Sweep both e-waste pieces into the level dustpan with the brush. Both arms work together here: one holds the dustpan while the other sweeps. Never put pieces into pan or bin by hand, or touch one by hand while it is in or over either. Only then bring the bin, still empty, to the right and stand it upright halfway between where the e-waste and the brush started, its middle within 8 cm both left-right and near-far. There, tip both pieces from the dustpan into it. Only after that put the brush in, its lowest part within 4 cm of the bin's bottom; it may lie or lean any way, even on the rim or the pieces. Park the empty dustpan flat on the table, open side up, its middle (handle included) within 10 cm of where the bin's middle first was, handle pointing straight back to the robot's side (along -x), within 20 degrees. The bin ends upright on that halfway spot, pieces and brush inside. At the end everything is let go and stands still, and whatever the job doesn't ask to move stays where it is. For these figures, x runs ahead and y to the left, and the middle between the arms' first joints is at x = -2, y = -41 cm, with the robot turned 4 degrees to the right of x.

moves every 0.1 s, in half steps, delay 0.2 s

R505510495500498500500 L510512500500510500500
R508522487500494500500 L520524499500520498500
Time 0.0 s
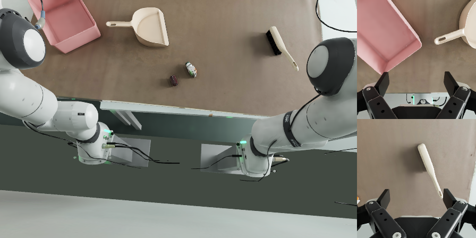C575 R616647418503600493599496485088e602597306 L397654433498599490599501490087e396598320

R516540476502490500495 L535542499502536498495
R521554467504486501495 L545554499505546497495
R527566454504482503491 L551560496505550497493
R532572440506480503500 L552560490505550497500
R523554445506484501500 L539542486504538499500
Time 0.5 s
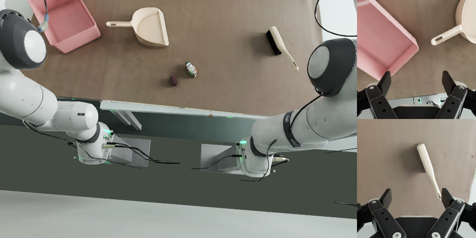C575 R618653418503600493599496488083e603597305 L402659434498600491596500473082e397598320

R521556441506484501500 L535538483504538499500
R521558441506482501500 L537536484505540497500
R518548450506484501500 L529528484504534499500
R522554447506482501492 L533534483505536497494
R525560445506480501492 L537538484507540497494
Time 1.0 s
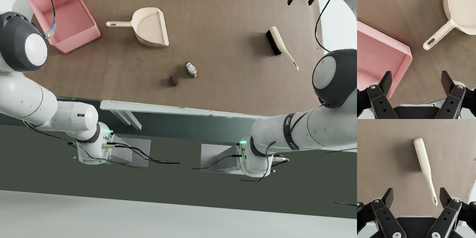C575 R623665411502600494600497497079e603595297 L410669434497600492586498449080e398598320

R520548452506484501492 L531530485507534497494
R522554449506484501495 L535534483505536497500
R525560445506482501495 L539538484505540497500
R520546452506484499495 L531528485505534497500
R522554449506482499495 L537534485505536497494
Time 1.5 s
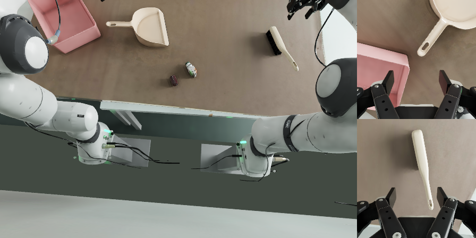C575 R627676404501600495600499505068e603595291 L416676434497600494572498431074e399598319

R524558447506480499500 L539538486505540497494
R521546455506484499500 L532530487505534497495
R524552451506482499500 L536536487505536497500
R526558449506482499500 L540540488505540495500
R521546457507484497500 L534532491505534495500
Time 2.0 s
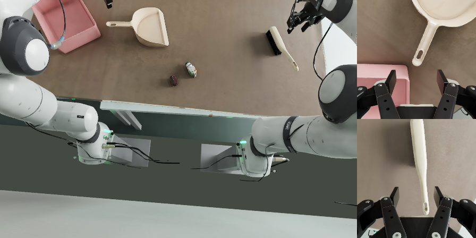C575 R631688398500600497599501514061e603594286 L423684433497600496555498416068e399598319

R521554459507486497494 L538544490505536495495
R516560462507486497494 L544552493505540495495
R513548468505488497494 L538544492503532494495
R510540473505490497500 L533550493503526496500
R507530481505492497500 L527550496501522496500
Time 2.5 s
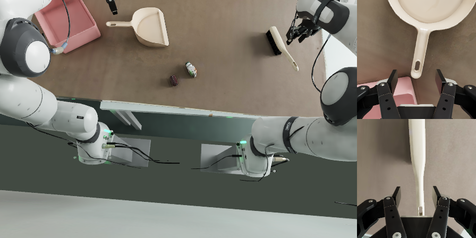C575 R634699393499600499598501521055e604594284 L429691432498600499534500406063e400598319

R506524485505492497500 L524552500501520496500
R506522487503492496500 L520550499501516496500
R508518489503494496500 L518542501501514496500
R507514491503494496500 L516534500503510496500
R507512493503494496500 L512526500503506496500
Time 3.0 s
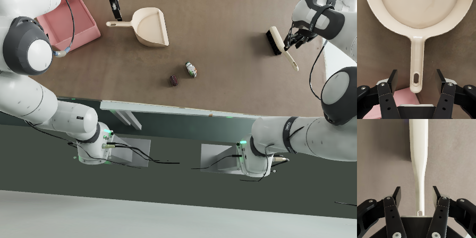C575 R635706390499600499597501523055e604594284 L433700431498600499522499402063e401599321

R507512495503494496500 L510522498503504496500
R509512495 L510520498
R509514495 L510522500
R509514495 L510522500
R509512497 L510518500
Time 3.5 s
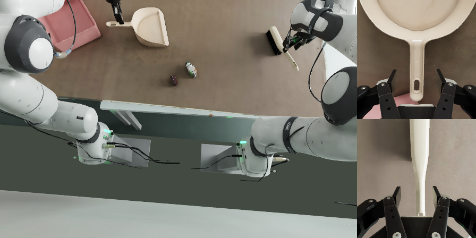C575 R634708390499600500597501523055e604594284 L433705431499600500520500402063e401599322

R509508497 L508512499
R508506499 L508506499
R508506499 L508504499
R508506499 L508504501
R506506499 L508504501
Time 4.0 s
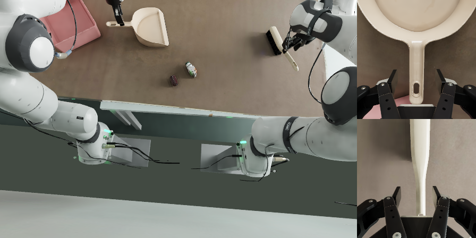C575 R635709390499600500597501524055e604594284 L434707431499600500520500402063e401599323

R504504499 L508504499
L506502499
L504502499
hold
hold
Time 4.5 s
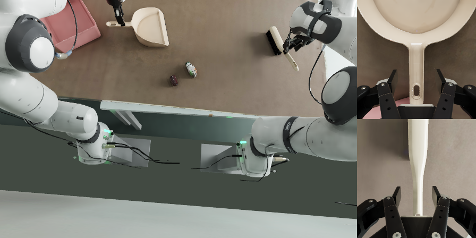C575 R636710389501600501597499525055e604594284 L435707431500600500518500402063e402599323

hold
hold
hold
hold
hold
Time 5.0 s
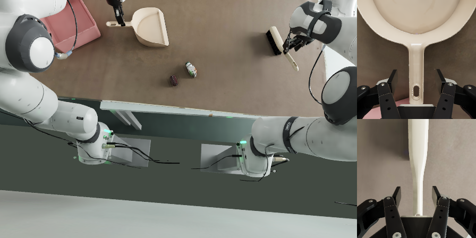C575 R636710389501600501597499526055e604594284 L435707431500600500519500402063e401599323

hold
R500518500 L500518500
R502536500498502502500 L502536500498502500500
R502550500 L502550500
R502558502 L502558500
R499550504 L502548502
